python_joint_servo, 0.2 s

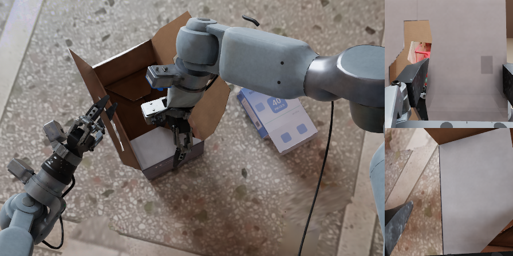R joints -4 73 -64 54 29 -22 -69, 378 18 149, -45 41 -79, 89 13 -44, 101. L joints 53 -52 13 -64 -111 30 50, 486 101 271, 58 -81 11, -3 12 99, 66. Camera 131 32 1329, 23 -7 -97, -30 -95 0
right.servo_j([-0.073, 1.267, -1.122, 0.947, 0.510, -0.385, -1.209])
right.gripper.move(0.101)
left.servo_j([0.933, -0.912, 0.234, -1.117, -1.933, 0.516, 0.881])
left.gripper.move(0.066)

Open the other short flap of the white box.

right.servo_j([-0.037, 1.217, -1.107, 1.065, 0.525, -0.451, -1.211])
left.gripper.move(0.056)
